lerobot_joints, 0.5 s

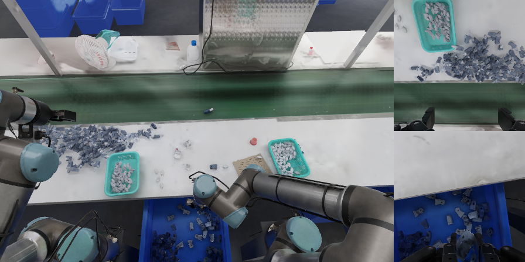R joints 136 -94 140 -136 -90 -124, 142 -44 49, 0 0 -100, -17 -99 0, 28. L joints 72 -125 111 -104 -82 -15, 381 440 428, 48 -1 -88, 2 100 -1, 87. Camera -93 -2 1047, 54 -4 -84, -5 -100 1
{"right_j1.pos": 136.2, "right_j2.pos": -93.6, "right_j3.pos": 139.9, "right_j4.pos": -136.2, "right_j5.pos": -89.9, "right_j6.pos": -123.8, "right_grip.pos": 31, "left_j1.pos": 72.2, "left_j2.pos": -125.3, "left_j3.pos": 111.2, "left_j4.pos": -103.6, "left_j5.pos": -82.5, "left_j6.pos": -15.0, "left_grip.pos": 100}

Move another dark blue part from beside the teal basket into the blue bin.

{"right_j1.pos": 136.2, "right_j2.pos": -94.2, "right_j3.pos": 139.6, "right_j4.pos": -135.3, "right_j5.pos": -89.8, "right_j6.pos": -123.5, "right_grip.pos": 49, "left_j1.pos": 72.2, "left_j2.pos": -125.3, "left_j3.pos": 111.2, "left_j4.pos": -103.6, "left_j5.pos": -82.5, "left_j6.pos": -15.0, "left_grip.pos": 100}
